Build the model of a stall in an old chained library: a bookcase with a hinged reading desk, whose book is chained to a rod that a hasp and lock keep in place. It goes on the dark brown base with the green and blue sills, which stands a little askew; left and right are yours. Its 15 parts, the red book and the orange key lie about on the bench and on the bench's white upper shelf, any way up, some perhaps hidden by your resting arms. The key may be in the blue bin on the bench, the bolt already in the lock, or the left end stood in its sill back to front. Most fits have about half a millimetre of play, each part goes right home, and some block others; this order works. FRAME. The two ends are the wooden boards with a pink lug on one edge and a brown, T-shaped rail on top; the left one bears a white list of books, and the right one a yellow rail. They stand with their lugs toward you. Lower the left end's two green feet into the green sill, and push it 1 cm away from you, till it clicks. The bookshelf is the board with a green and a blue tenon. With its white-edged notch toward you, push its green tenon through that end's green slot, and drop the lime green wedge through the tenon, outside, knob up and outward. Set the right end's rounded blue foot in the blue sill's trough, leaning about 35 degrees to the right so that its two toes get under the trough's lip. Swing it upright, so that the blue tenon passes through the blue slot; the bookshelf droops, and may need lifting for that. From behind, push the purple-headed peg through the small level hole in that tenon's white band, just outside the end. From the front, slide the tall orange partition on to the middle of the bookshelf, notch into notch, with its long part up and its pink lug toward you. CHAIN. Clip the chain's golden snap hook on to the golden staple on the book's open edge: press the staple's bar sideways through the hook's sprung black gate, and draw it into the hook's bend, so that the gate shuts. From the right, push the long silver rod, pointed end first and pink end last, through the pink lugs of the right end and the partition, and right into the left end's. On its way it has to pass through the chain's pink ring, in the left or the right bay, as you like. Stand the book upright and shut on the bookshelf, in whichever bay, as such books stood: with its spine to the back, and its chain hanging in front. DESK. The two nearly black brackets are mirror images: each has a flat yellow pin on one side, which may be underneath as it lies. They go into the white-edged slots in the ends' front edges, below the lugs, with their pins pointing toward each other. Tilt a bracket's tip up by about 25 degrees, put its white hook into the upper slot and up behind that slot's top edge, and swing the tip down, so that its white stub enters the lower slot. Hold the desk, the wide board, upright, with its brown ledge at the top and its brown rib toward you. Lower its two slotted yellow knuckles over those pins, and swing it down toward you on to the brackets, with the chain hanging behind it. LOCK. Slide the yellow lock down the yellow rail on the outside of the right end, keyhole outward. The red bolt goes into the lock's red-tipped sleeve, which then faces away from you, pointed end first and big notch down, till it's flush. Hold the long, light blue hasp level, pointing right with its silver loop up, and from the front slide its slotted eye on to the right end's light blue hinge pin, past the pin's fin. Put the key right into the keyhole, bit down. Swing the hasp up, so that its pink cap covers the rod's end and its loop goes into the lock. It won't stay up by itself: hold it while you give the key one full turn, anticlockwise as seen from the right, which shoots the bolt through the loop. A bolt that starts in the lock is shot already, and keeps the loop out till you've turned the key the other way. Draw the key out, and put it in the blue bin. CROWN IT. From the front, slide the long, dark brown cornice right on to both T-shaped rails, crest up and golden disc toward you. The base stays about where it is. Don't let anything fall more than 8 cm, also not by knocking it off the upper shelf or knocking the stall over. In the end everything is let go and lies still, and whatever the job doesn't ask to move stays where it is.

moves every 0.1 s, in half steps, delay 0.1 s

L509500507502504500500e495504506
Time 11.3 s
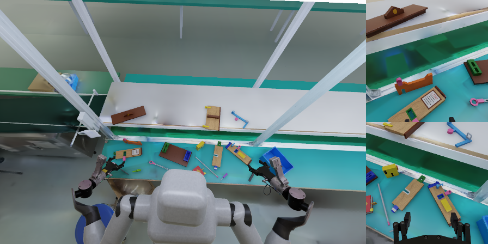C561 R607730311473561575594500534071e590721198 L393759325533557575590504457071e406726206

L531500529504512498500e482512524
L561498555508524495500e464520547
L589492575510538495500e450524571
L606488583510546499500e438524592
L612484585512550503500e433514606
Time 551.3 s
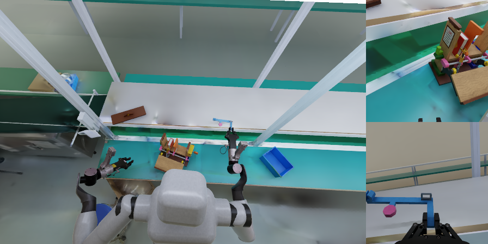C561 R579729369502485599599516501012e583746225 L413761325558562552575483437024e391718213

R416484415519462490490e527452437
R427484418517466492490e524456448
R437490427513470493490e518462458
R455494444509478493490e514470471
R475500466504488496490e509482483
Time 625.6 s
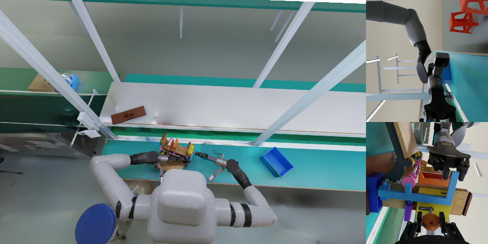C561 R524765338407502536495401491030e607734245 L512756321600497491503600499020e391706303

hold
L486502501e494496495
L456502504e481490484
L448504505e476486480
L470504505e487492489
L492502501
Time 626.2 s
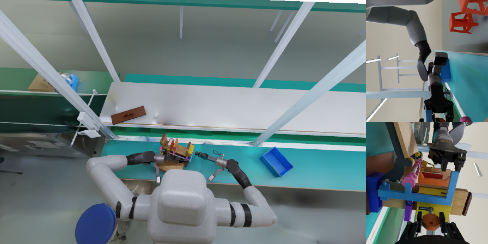C561 R524765338407502536495401491030e607734245 L505757322600497491503600499020e389705300

L500500498
hold
hold
R512500495e505494494
R535502485e517482486
R541500482e519476486
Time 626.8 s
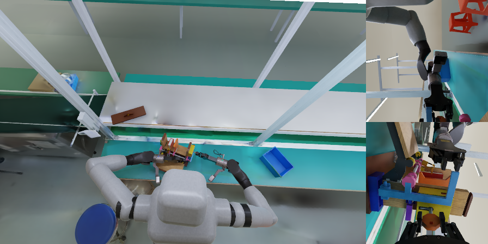C561 R526765338407502537494401490030e607733244 L505757322600497491503600499020e388704300

R519500488e511486491
R499502490
R495502492
R493500493
R493500493
R493500493
R495502492
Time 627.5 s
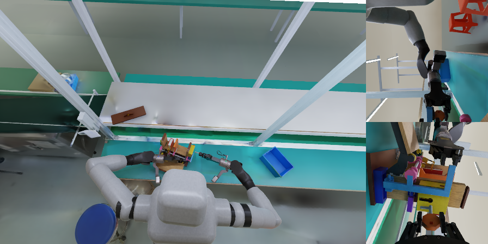C561 R530765337407502537494401490030e609730243 L505757322600497491503600499020e388704300

R495502494
R498500496
hold
hold
R506500505500504500490e500500496
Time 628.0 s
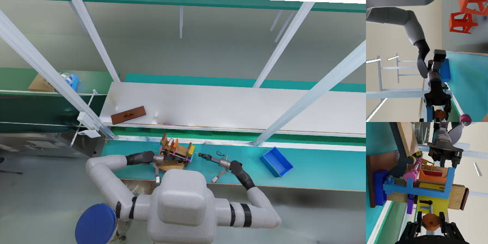C561 R530765336407502537494401491030e609730242 L505757322600497491503600499020e388704300

R524494524502516500490e499498484
R552486548504532498490e499496470
R582482561502544496490e498492458
R612482569499554494490e499488448
R646482568497562492490e499484440
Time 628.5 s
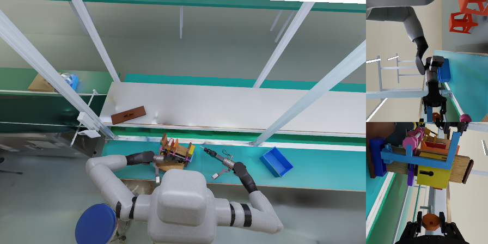C561 R543762347420503560489401492030e609729236 L505757322600497491503600499020e388704300

R673482555491568493490e498476436
R694482537487570493490e498470432
R700484513483568493490e498464434
R698484493482566496490e499460438
R680484474480560498490e499458446
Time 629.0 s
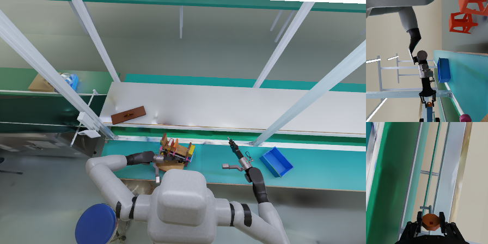C561 R591758358470516594484402512030e609722221 L505757322600497491503600499020e388704300

R655486462480552500490e498460454
R623486459484540499490e499464462
R589488464488528499490e498472474
R552492477492518501490e499482484
R519496490498508500490e499494494
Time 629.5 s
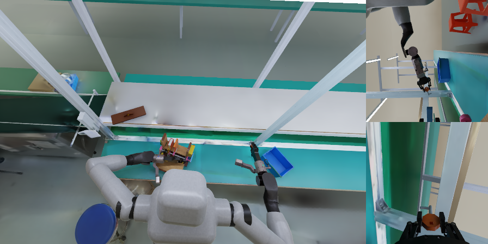C561 R624755350507531595492405531030e609714211 L505757322600497491503600499020e388704300

R504498498
hold
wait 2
R518500498498506500490e500500500
R556502495494518505490e502500504
R606504491491534509490e507502509
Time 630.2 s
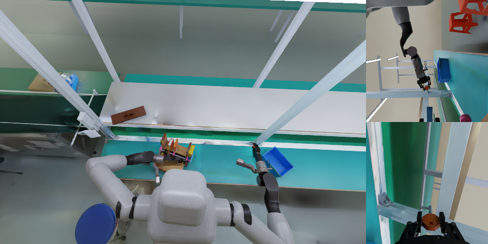C561 R628755349512533594495406534030e609713211 L505757322600497491503600499020e388704300

R647504479487548513490e510502517
R667506461486560521490e512502519
R672508441485566531490e512502523
R654512424486568541490e514500525
R625514415488570551490e514500525
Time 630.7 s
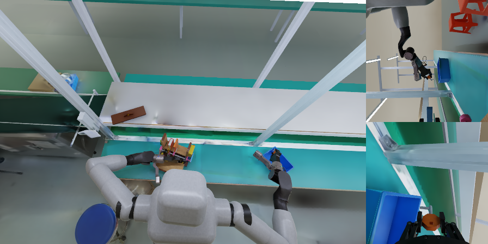C561 R666760337545553572535416540030e611713215 L505757322600497491503600499020e388704300

R581516419493564561490e514498525
R540510432500556566490e514498525
R510502451504548566490e512498523
R485490471510540563490e512498521
R473480488511530555490e510496517
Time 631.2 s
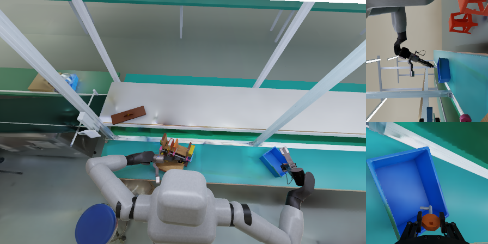C561 R679766318534583545590458510030e614713220 L505757322600497491503600499020e388704300

R474478498510520541490e507498513
R484482505508512523490e505498508
R496490504505504508490e502500504
R500494504
R500496502
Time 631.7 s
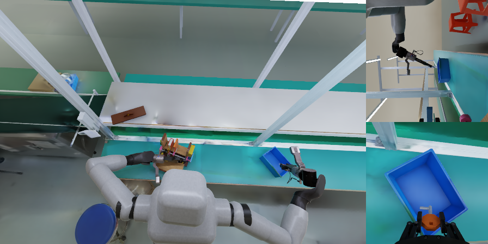C561 R674763317518587546598482496030e616713223 L505757322600497491503600499020e388704300

R500496502
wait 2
R503508508
R505520512
R503526514
R503526516
R503526516
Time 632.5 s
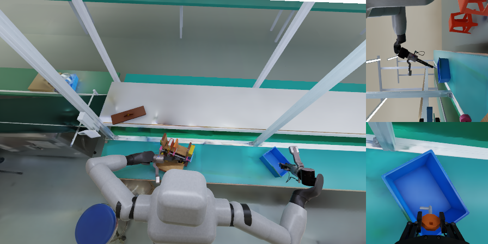C561 R675767319518587547598482496030e616713225 L505757322600497491503600499020e388704300

R501516510
R501516512
R503522514
R503526514
R503524516
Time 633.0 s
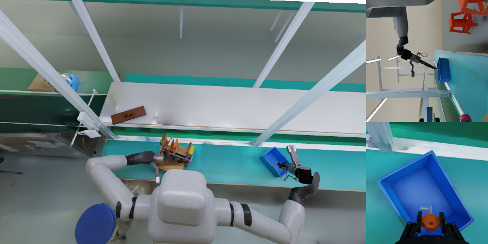C561 R676772322518587547598482496030e616715228 L505757322600497491503600499020e388704300

R503524516
R503516512
R503516510
R503520514
R503524514
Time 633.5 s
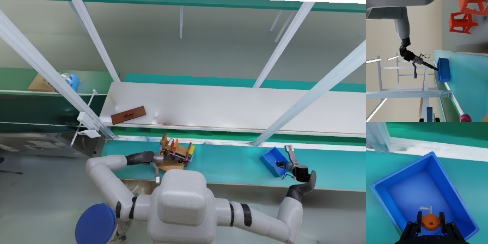C561 R677777325518587547598482496030e617716231 L505757322600497491503600499020e388704300

R503520514
R503518512
R503516510
R501512508
R501512508
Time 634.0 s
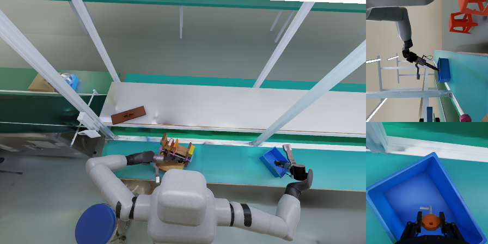C561 R678782328518587546598482496030e617717235 L505757322600497491503600499020e388704300

R503512508
R503512508
R501510508
R501508506
R500508504
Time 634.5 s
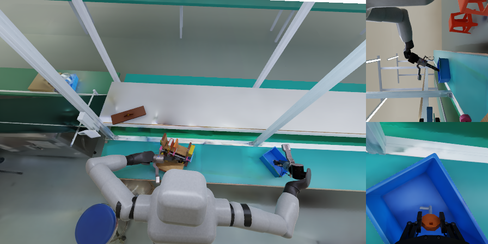C561 R678785329518587547598482496030e617718237 L505757322600497491503600499020e388704300

R502508504
R500508504
R500508504
R500508504
R500508502
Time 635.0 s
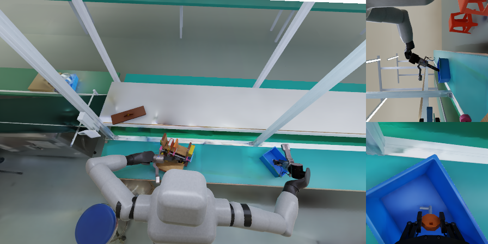C561 R678787330518587547598482496030e617718238 L505757322600497491503600499020e388704300

R500508502
R502508502
R500508502
R500508502
R500508502
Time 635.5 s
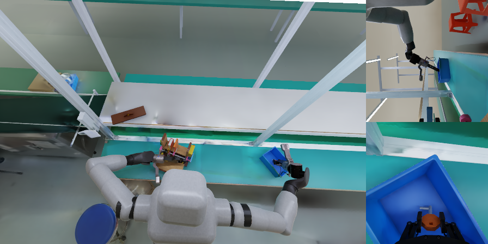C561 R679788331518587547598482496030e617719239 L505757322600497491503600499020e388704300

R502506502
R500506504
R500506502
R500506502
R500504500
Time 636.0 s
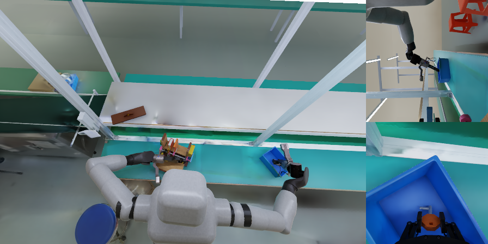C561 R679789332518587547598482496030e617719241 L505757322600497491503600499020e388704300

hold
hold
R500502500500500500519
R500500500500500500519
R500500500500500500516
hold
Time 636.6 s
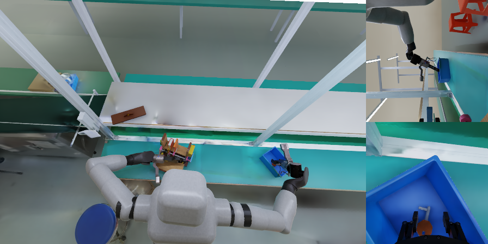C561 R679789332518587547598482496046e617719241 L505757322600497491503600499020e388704300

hold
hold
hold
R497488494
R495478490
R497474486
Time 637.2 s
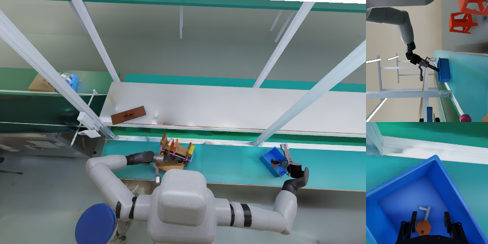C561 R678788331518587547598482496048e617719240 L505757322600497491503600499020e388704300

R497474486
R495472484
R497480490
R497482490
R495476488
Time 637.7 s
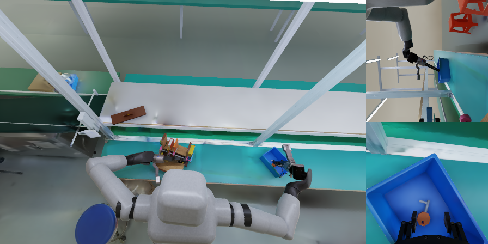C561 R677783328518587547598482496048e617717235 L505757322600497491503600499020e388704300

R495472486
R497474486
R497474484
R497484488
R497484488
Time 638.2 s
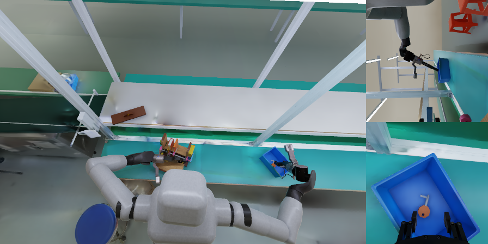C561 R676776325518587547598482496048e617715231 L505757322600497491503600499020e388704300

R495478486
R495474486
R495474484
R497474484
R499482490
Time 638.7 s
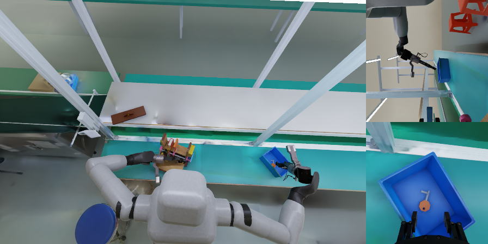C561 R675770322518587547598482496048e616714227 L505757322600497491503600499020e388704300

R497484490
R495478486
R495474484
R497474484
R497476484
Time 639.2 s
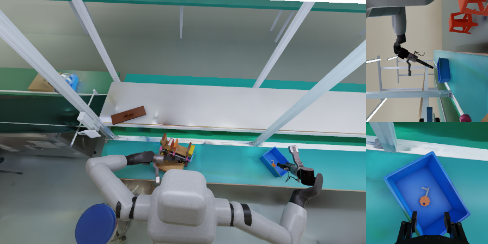C561 R674765319518587547598482496048e616713224 L505757322600497491503600499020e388704300

R497482490
R500492496
hold
hold
hold
L500500500500500500515
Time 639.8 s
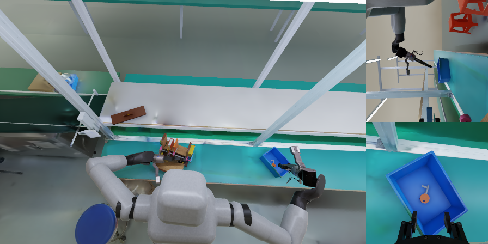C561 R673762318518587547598482496048e615712223 L505757322600497491503600499020e388704300

L500500500500500500515
L500500500500500500510
hold
hold
hold
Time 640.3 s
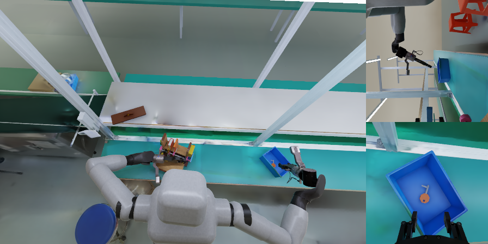C561 R673762318518587547598482496048e615712223 L505757322600497491503600499034e388704300

L502500502e500498500
L504498504500502504500e500494504
L511496507501504510500e501488506
L517492511501504514500e503482510
L521486512501506516500e503476512
L521484510504508520500e505472514
L521482506506510524500e505466516
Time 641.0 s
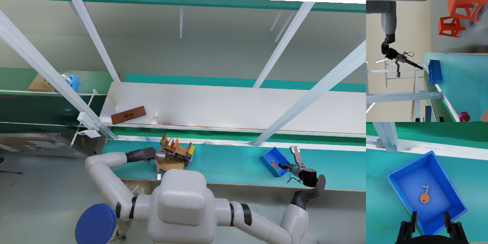C561 R673762318518587547598482496048e615712223 L508757324599510487490599499034e389700302

L518478502506514526500e505462516
L514476497508516527500e505458516
L507474491511516531500e505454514
L499474486511518533500e505452510
L490474483513522533500e507450509
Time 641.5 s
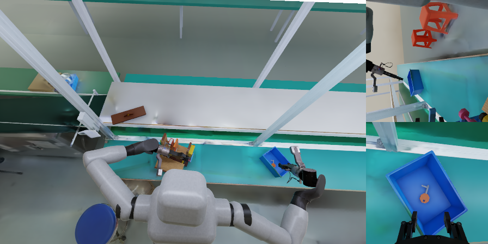C561 R673762318518587547598482496048e615712223 L510753323590538477463593508034e390690305

L482474479517522535500e507450507
L474474478519522534500e506448503
L466474479519524534500e506448501
L458478484521524534500e506450499
L455476488523524532500e506452495
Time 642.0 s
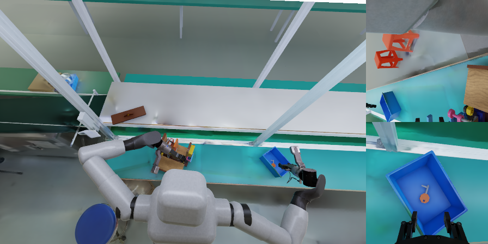C561 R673762318518587547598482496048e615712223 L502749318566569469438573530034e391677306

L453478490523522530500e503456494
L453478494523520528500e503460492
L456478498520518524500e503464492
L462480501520516520500e503468492
L470484503516512517500e503476494
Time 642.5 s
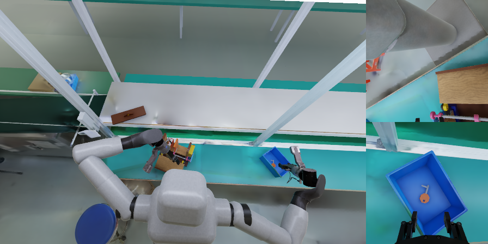C561 R673762318518587547598482496048e615712223 L489744316539588474430547553034e392667304

L478486502511510513500e504482496
L488492501507506507500e502490498
L498496500e502496500
hold
hold
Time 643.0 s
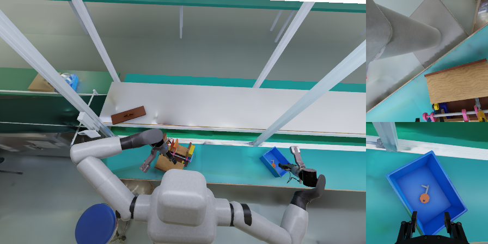C561 R673762318518587547598482496048e615712223 L484742316531593479429537560034e392664303

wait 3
L503498508502496500500e500500500
L507496530502486498500e498502498
L509492561504472496500e498502498
L506488592505458494500e496502496
L496484619507446491500e494504495
L480480642505434494500e492504495
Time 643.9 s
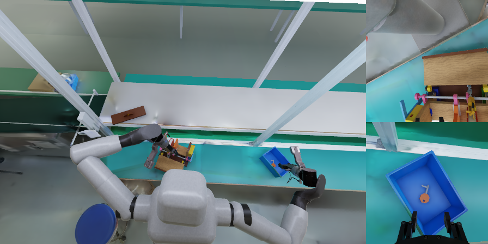C561 R673762318518587547598482496048e615712223 L486740331538592490418538543034e392664303

L460476660503424494500e494504495
L436474668503416494500e492506495
L408476667501410494500e491506493
L383476657497406492500e491506493
L360478641491404493500e491506493
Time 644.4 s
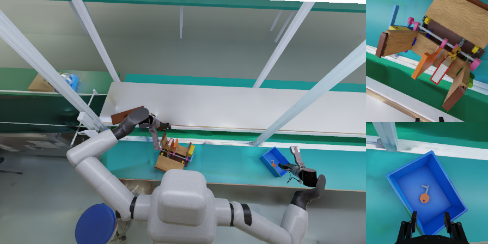C561 R673762318518587547598482496048e615712223 L471733373538590523413543478034e390665302

L344480618487402491500e492506495
L337486592485404489500e491506493
L337490566483408487500e491506493
L343494542481412486500e491506493
L357496520479418484500e494506495
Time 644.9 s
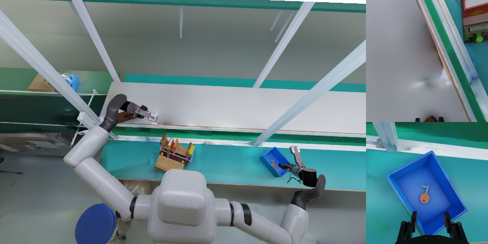C561 R673762318518587547598482496048e615712223 L432728398520591536467541415034e388666300

L376496505478426482500e494506495
L395496497482434479500e494506495
L415498493484444481500e494504495
L433500490487456485500e496504496
L453500490491468489500e496502496
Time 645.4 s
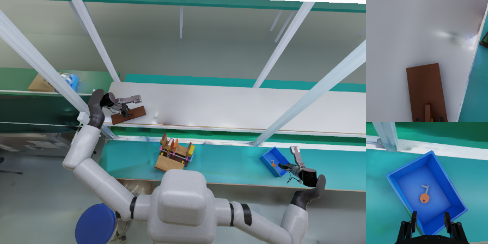C561 R673762318518587547598482496048e615712223 L405726398516594530528525407034e387667299

L473502492493480493500e498502496
L486502495498492498500e498502498
L494502499
L498504498
L498502500
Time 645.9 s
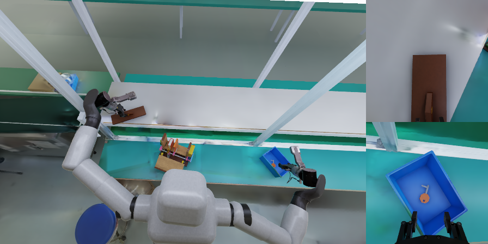C561 R673762318518587547598482496048e615712223 L401726397516594529540521411034e387667299

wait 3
L501522506e507500507
L505556516e516498517
L507566515e520498520
L500538504e511500513
L498510500
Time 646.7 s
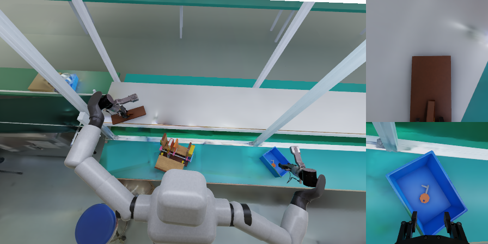C561 R673762318518587547598482496048e615712223 L402734400516594530540521411034e389667301

hold
hold
hold
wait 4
L500504500500500500466
L502506502500500500466
